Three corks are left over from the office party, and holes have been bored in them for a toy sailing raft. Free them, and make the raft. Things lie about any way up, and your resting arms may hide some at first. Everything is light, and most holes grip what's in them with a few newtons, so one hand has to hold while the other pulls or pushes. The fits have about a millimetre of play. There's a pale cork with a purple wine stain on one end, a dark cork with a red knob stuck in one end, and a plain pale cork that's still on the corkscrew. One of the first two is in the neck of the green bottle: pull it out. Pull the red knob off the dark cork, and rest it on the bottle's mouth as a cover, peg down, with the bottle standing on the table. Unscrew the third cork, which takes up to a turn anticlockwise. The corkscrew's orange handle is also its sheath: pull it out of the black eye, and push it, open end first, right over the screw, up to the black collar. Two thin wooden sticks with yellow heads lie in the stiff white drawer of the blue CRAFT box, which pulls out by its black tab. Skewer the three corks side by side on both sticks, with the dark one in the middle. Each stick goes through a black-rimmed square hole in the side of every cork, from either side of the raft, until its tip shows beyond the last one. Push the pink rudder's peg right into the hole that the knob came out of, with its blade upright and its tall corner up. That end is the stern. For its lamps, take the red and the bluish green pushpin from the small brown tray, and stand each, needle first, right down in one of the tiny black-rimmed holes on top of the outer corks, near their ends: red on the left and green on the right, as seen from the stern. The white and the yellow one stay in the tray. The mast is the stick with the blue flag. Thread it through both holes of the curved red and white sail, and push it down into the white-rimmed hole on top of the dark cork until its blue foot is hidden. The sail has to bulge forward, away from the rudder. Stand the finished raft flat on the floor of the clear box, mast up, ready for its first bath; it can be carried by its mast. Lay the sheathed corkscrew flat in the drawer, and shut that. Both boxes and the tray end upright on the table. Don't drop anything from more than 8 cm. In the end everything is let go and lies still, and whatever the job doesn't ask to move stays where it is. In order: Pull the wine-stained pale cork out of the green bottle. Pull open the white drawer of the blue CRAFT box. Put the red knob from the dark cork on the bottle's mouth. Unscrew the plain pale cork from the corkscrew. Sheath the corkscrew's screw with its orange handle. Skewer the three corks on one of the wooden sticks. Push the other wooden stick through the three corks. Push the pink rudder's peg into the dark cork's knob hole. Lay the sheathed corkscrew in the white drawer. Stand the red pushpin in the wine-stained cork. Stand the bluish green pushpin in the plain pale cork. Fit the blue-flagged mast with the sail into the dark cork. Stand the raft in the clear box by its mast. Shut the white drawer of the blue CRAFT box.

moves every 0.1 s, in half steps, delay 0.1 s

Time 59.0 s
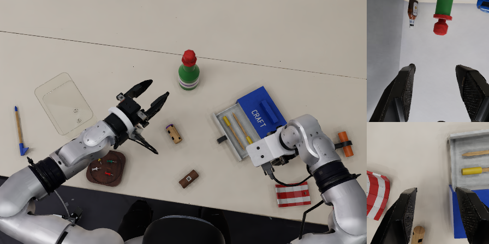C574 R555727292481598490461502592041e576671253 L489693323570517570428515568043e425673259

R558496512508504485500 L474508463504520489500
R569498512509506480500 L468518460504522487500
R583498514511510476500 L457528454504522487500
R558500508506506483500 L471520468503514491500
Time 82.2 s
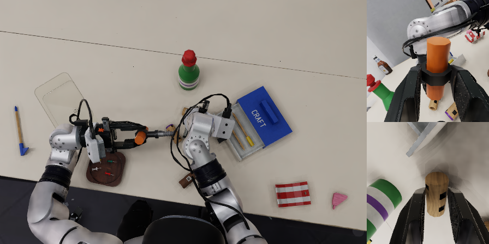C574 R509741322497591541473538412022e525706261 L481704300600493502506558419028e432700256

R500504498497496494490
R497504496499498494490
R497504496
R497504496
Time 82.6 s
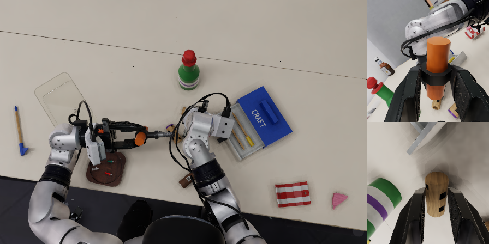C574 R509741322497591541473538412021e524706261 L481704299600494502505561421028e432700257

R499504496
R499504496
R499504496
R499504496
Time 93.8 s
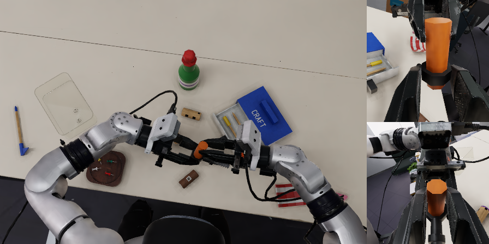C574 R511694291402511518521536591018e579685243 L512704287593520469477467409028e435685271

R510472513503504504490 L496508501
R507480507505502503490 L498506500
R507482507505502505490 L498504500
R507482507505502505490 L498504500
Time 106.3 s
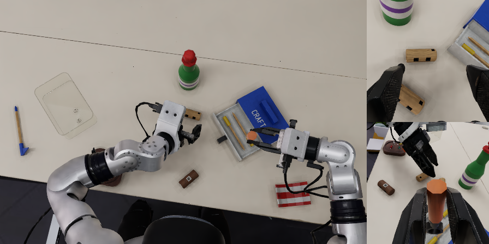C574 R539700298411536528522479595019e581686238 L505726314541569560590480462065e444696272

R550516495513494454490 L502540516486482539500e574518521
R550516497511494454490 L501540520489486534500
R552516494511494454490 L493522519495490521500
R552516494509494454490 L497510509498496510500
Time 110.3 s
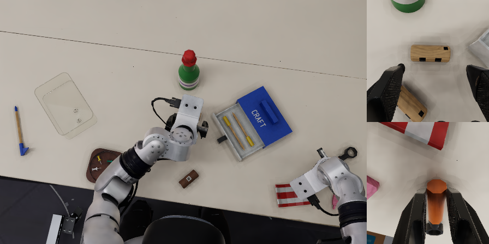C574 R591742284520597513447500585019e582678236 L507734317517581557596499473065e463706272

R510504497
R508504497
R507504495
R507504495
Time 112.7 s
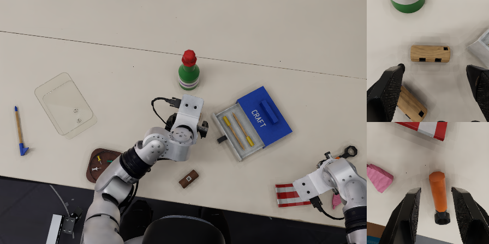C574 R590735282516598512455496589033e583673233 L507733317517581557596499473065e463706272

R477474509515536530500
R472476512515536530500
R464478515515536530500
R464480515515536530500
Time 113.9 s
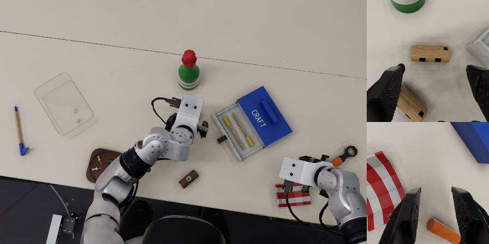C574 R571731286479592533526472593033e582668229 L507733317517581557596499473065e463706272

R450492520512536528500
R453492521512536528500
R453494521513536530500
R452494519513534530500
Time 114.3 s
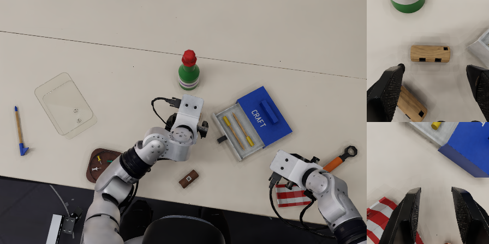C574 R563731289473585544550473583033e582669229 L507733317517581557596499473065e463706272

R455496521513534530500
R457496521512534528500
R461496522512536528500
R465496521512536528500
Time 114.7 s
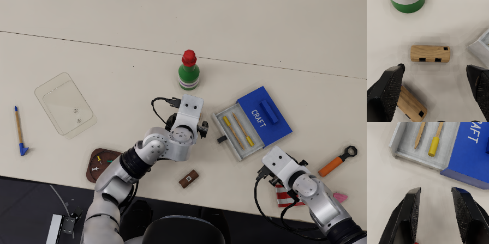C574 R555732292469577556570478568033e583672229 L507733317517581557596499473065e463706272

R469498521513534530500
R469496523515534530500
R481492519511522521500
R483492519511522521500
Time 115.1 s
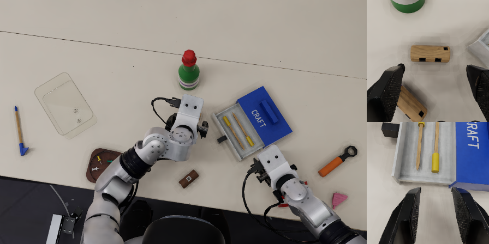C574 R550734294470569566585488551033e583677229 L507733317517581557596499473065e463706272

R487494518511524519500
R488496516509522519500
R492494517508514513500e497528494
R494496517508510511500e495528497
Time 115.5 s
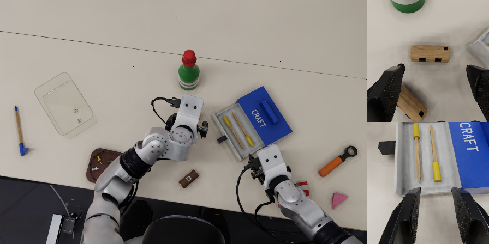C574 R548734296472563572592495540033e582682229 L507733317517581557596499473065e463706272

R497496523507510509500
R499494522509510505500
R497494519507508505500
R498490514506504501500
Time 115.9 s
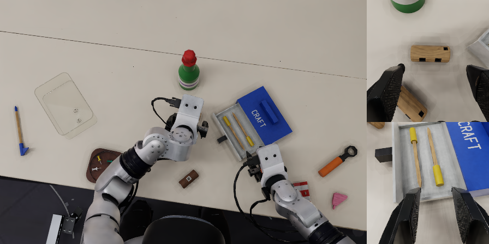C574 R546736298473560575594501533033e582687229 L507733317517581557596499473065e463706272

R499490510
R499490506
R499490506
R499490506
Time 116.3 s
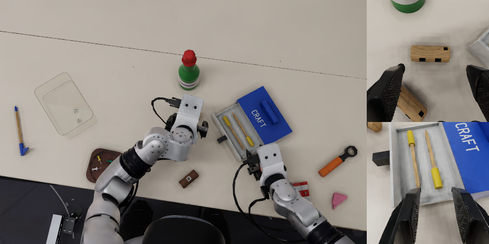C574 R547736299474560576595501532033e581688229 L507733317517581557596499473065e463706272

R499490506
R499490506
R499492504
R498494502
R498496502
hold
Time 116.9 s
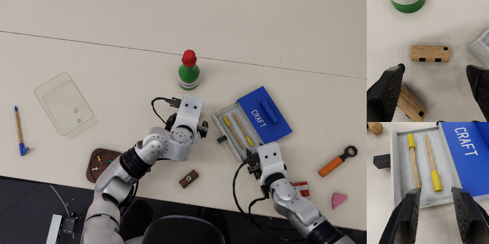C574 R546735299474559577595500532033e581687229 L507733317517581557596499473065e463706272

hold
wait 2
R496510511500500500491 L501512508
R493518519498500500491 L502524516500502500500
R497524519498500498494 L501526518
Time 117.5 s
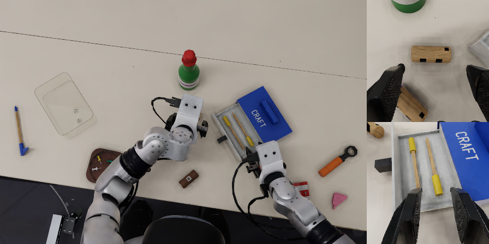C574 R546735301473557578595500532028e581688230 L507735317517581556596499473065e463706272

R500526512496500499492 L498522516
R498522510496500499493 L498518514
R498518510 L500516514
R497518507 L500514514502502500500
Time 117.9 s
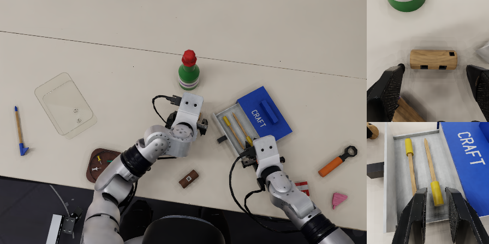C574 R545738304474558577595500532019e580692233 L507739320517581556596499472065e463706272

R497518507 L500514512
R497516507 L499510510
R499512506 L499506510
R499510504 L499504508
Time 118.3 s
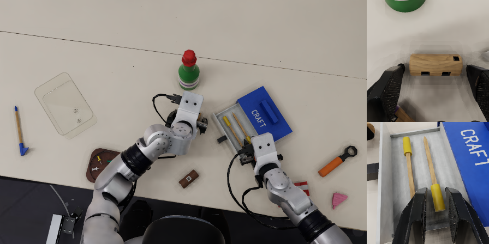C574 R544740306474558577595500532019e579694234 L507741321518581556596499471065e463706272

R498508500 L499502506
R498508498
R499508496496498501481 L501498504500500502460
R499508496496498501481 L500498502500500502460
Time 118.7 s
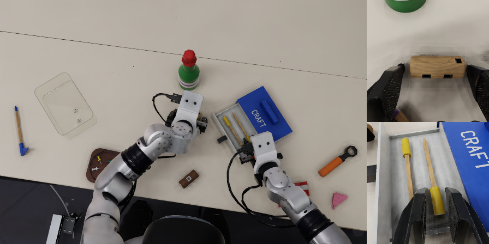C574 R544740306474558577595500532014e578695235 L507742322518581556596499471059e464705272

R497508494496498501491 L500500502500500500460
R497508496496500501491 L502500500500500500460
R499506496496500499491 L500500500500500500460
R499506496 L500500500500500500460
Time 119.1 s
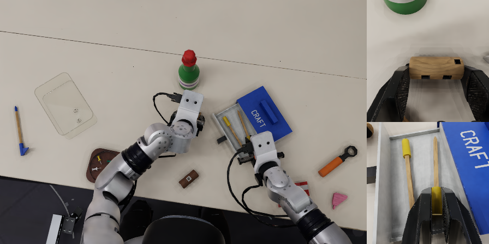C574 R544740307474558577594500533009e578694235 L507742322518581556596499471050e464705273

R499506496
R499506496
R499506496
R499504496
R499504496
R499504496
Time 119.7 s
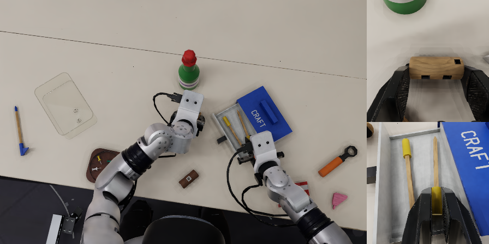C574 R544740307474559577594499533009e578694235 L507742322518581556596499471050e464705273

hold
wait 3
R500480498502496500491 L500478500499502496490
R500458498504492497491 L500456500501504492490
R500452498511482492491 L503454495499512480490
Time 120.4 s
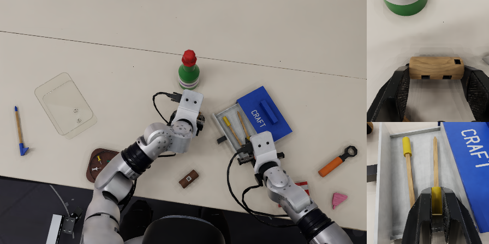C574 R544740305474561575594499534009e579693235 L507740322519581556596498470050e463705273

R493446507523472491491 L507464493498518470490
R492446511533466489491 L506476489497522464490
R495450509534464487491 L510480482496524462490
R492450503534462487491 L509480478496526462490
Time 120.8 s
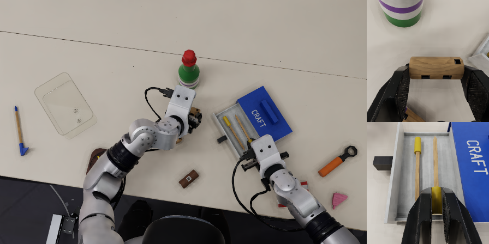C574 R544735303466558574588491548009e581688233 L507734322536577553591483462050e457704273

R492452499532462485491 L509480478498528462490
R491454497532462485491 L507482477499528464490
R489456494532462485491 L506482475499528466490
R491456491532462485491 L504482475501528465490
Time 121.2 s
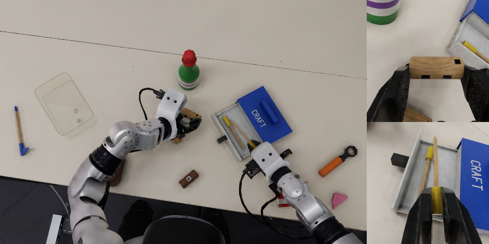C574 R544731301454551572574477563009e582685230 L508732318560567543578464448050e449704270

R490458489532460485491 L502484473501528467490
R488460488532460485491 L502486469499530468490
R488460486532460485491 L501486467500532470490
R485460484530460485491 L499490466498532472490
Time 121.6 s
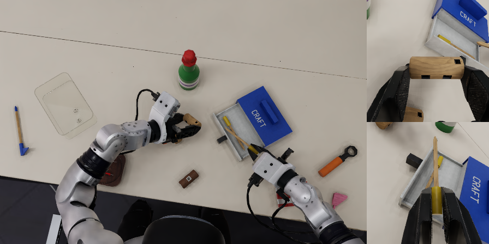C574 R543727297443546568557463573009e582682228 L509729312579553530558450436050e444703267

R485462484530460485491 L497494466498530474490
R483466482530460485491 L497496466496532474490
R485468482530460485491 L495496466496532474490
R483470482528460486491 L493496467496532476490
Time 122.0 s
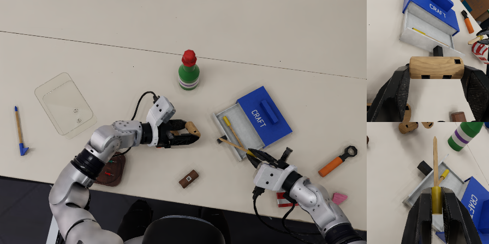C574 R541724294433543560537449577009e583681228 L509727306591539512535441427050e441702266

R483472482528460484491 L495494466496534476490
R482474485528460484491 L495494466495534479490
R480476485528460486491 L493498465495534481490
R480480491525466488491 L493494453496522486490
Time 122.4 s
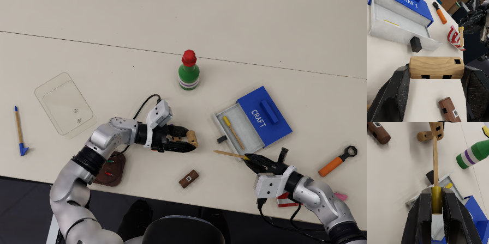C574 R538722290425543550515437576009e583681228 L509726300596526491510436424050e441701267

R485482494521472491491 L493494451497510494490
R487484496517480493491 L497488450
R491484497515484494491 L502484461
R492484499514486496491 L502486469
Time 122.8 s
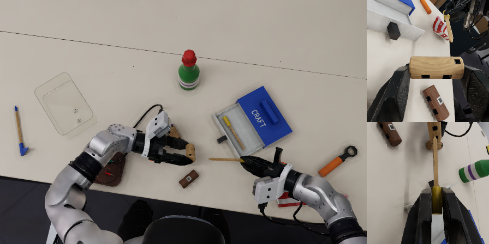C574 R536722288421543543501431572009e582682229 L508726291596523483503435424050e439702264

R492482501512488498491 L498488476
R494484503510490499491 L498490484
R490484501510488497491 L497494492
R484484502512486496491 L498496498
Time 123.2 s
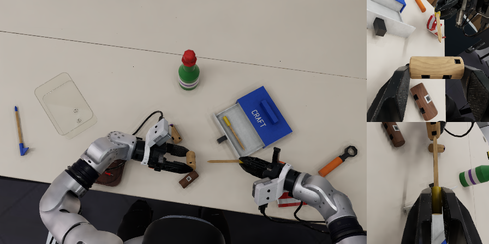C574 R535721288420543541497429570009e582683230 L508724287596523483502436424050e437702261

R480486499514486496491 L496498501
R479488497514484496491 L496498501
R484486500512488496491 L496498501
R490484503510492499491 L496498501
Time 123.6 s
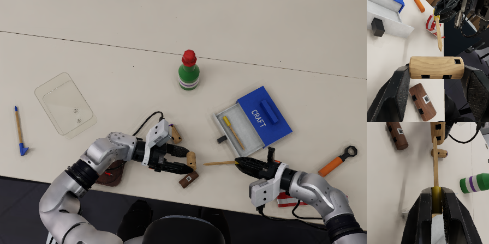C574 R533722287418544537491426567009e582684231 L508724287596523483502436424050e437702261

R494486501508494499491e498508500
R496486503506494501491e498508498
R496484503506496501491
R499484504506496499491
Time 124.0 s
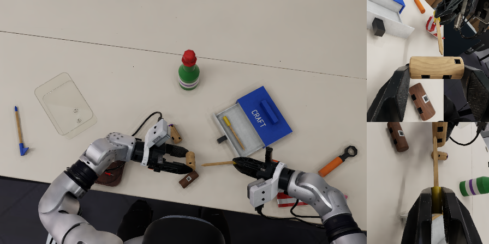C574 R532721287418544536489426566009e582685231 L508724287596522484502435424050e436702261

R496488503506498501491
R496490503
R498494500
hold
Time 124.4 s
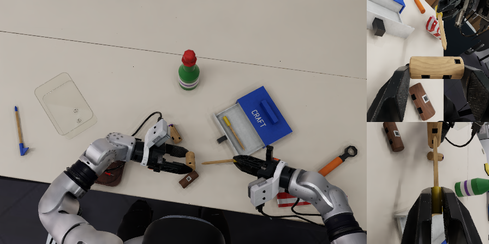C574 R532719288417543537489424564009e582685231 L508724287596522484502435424050e436702261

hold
hold
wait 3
R494502501
R490502501
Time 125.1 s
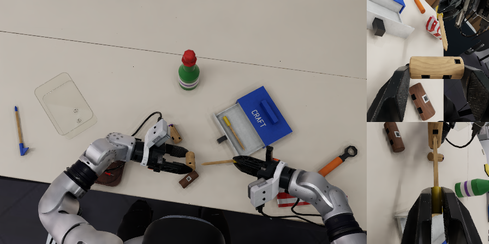C574 R531719288417543536488424564009e582685231 L508724287596522484502435424050e436702261

R488502502500502498491
R486502502499504496491
R490502501
hold
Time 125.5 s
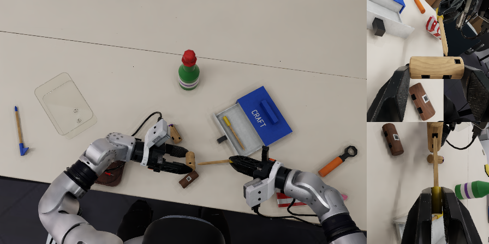C574 R529720288418543537488424564009e582685231 L508724287596522484502435424050e436702261

hold
hold
hold
hold
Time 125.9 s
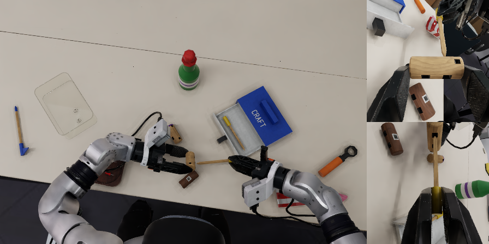C574 R529720288419544538488424564009e582685231 L508724287596522484502435424050e436702261

R500500500
R496502501
R494502499
R492502499
R488500498
R484502498
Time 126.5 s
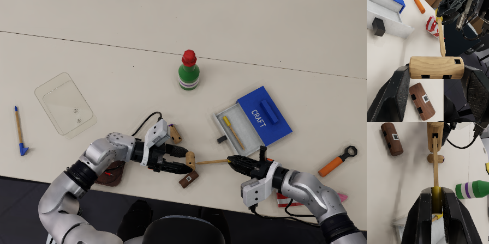C574 R528720288419545538488424564009e582685231 L508724287596522484502435424050e436702261

R486500498
R486502498
R484500498
R486500498
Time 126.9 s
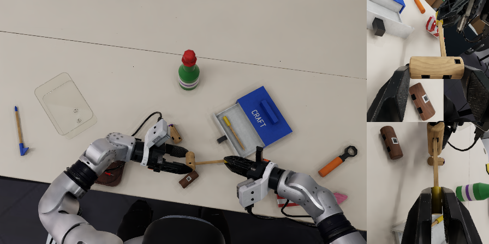C574 R526720288419545538488424564009e582686231 L508724287596522484502435424050e436702261

R490500499
R494500499
R496500499
hold
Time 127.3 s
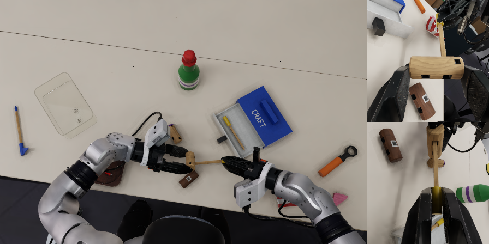C574 R525720288419544538488424564009e582686231 L508724287596522484502435424050e436702261

hold
R484500498
R469502497
R459504496
R457504494
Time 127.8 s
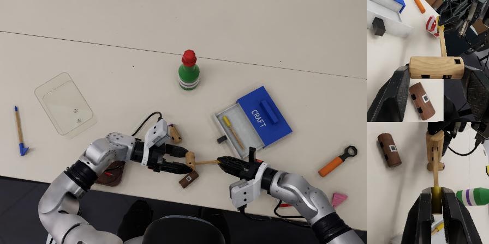C574 R521720287419544538489424564009e581687232 L508724287596522484502435424050e436702261

R473502496
R477502495
R477502497502498500491
R473502496
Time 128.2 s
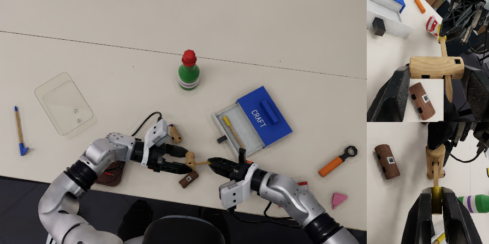C574 R516721287419544538489424564009e580690233 L508724287596522484502435424050e436702261

R481502497
R483502496
R483502496
R481502497
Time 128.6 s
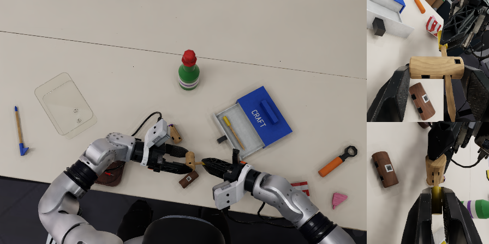C574 R513721287418544538489424563009e580692234 L508724287596522484502435424050e436702261

R481502497
R481502497
R487500496
R493500497
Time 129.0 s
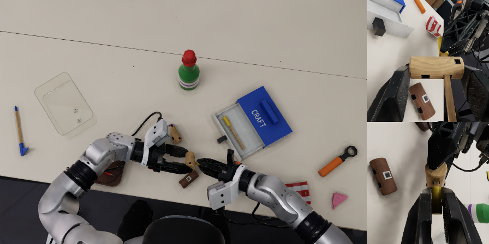C574 R510721286418544538489424564009e579693235 L508724287596522484502435424050e436702261

R497500496
R497500496
R497500496
R497500496
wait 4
L500500500500500500517
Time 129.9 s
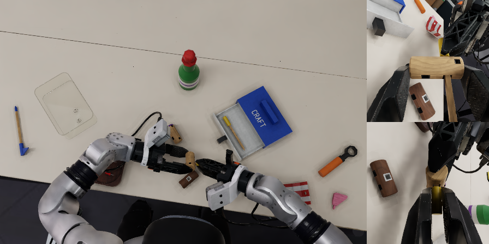C574 R510721286418544538488424563009e579694235 L508724287596522484502435424050e436702261

L500500502500500500517
L500500502500500500514
hold
hold
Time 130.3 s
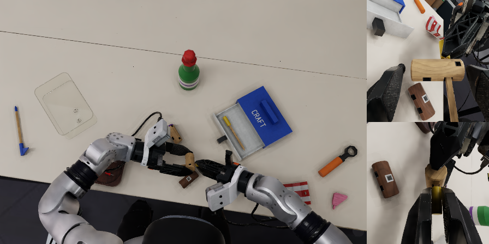C574 R510722286418544537488424564009e579694235 L508724287596522484502435424065e436702261

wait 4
L474488504
L449474508
R516490510513500494491 L453476509510510502500
R533480517527498488491 L474486502519522505500
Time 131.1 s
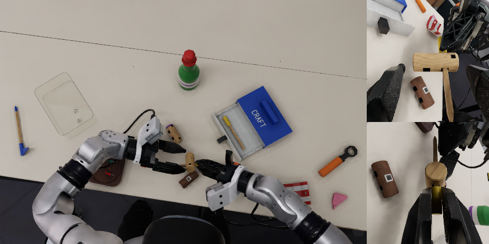C574 R510721286418544538488423563009e579693234 L503722288596523483502435424065e434699261

R548472523536496483491 L490498499528530510500
R552470527538496482491 L490508498530532514500
R555468528538496482491 L491512495531532516500
R557466530538496484491 L491514497529532516500
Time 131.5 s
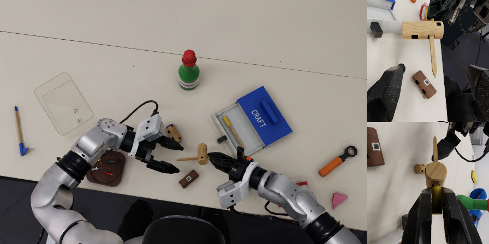C574 R518716290422543545479414546009e581687233 L501720288590531470490448415065e435696265

R559466530536496485491 L495516495528532514500
R561466531536496483491 L497516496530532514500
R561466531536496483491 L497518496530532514500
R561466531538496482491 L499518496530532514500
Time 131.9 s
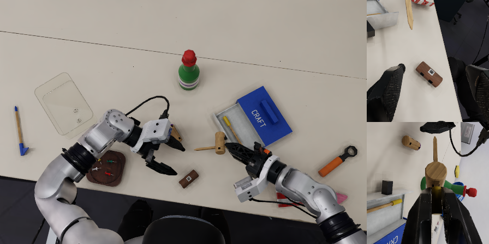C574 R528711295425540553469408525009e582682231 L501722287580544460476463410065e437693269

R557466530538496482491 L501518496530530514500
R551470527536498483491 L501518496528530514500
R535478519526500486491 L499512496520520509500
R522488511513502492491 L501512496522522509500
